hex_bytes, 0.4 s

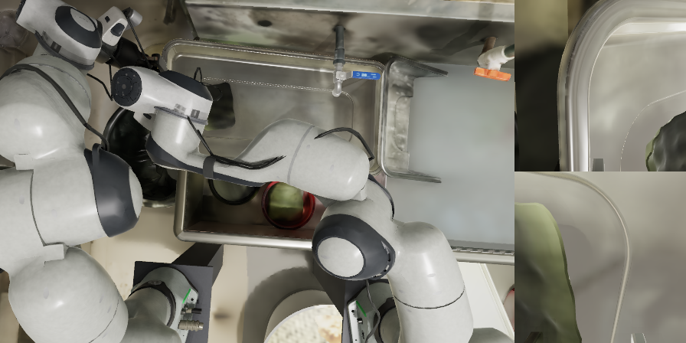R -183 907 247, 14 97 18, -98 16 -11, 55. L -259 896 321, 59 80 -11, 80 -59 -4, 16. Camera 1222, 0 100 5, 100 0 0

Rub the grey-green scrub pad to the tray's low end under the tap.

7FF7FB7FB7FB8067F8601800800800800800800FFD
